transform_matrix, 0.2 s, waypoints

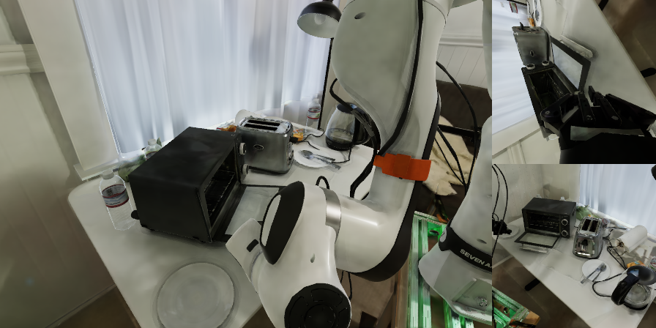R 414 206 100, 54 -58 -61, -34 51 -79, 17. Camera 230 553 563, 44 -73 -52, -85 -52 2
matrix: -0.768 -0.342 0.541 0.414 -0.635 0.513 -0.578 0.206 -0.080 -0.787 -0.611 0.100; gripper: 0.017

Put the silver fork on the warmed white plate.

matrix: -0.878 -0.267 0.397 0.404 -0.469 0.648 -0.600 0.100 -0.097 -0.713 -0.694 0.127; gripper: 0.016
